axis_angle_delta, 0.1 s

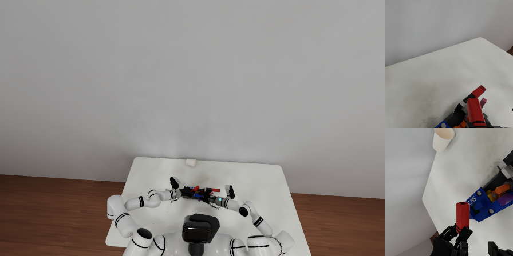R 308 -19 201, 35 77 -53, -51 -33 -80, 34. L 348 36 175, 35 -65 -68, -72 -65 25, 20. Camera -51 22 1338, 66 3 -75, 4 -100 0

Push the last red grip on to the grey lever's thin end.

right position: -0.8 -0.5 0.2; rotation: -0.44 -0.88 0.19 7.7; gripper: 3.5
left position: -0.7 -1.1 -0.1; rotation: -0.70 0.35 0.63 9.4; gripper: 0.0
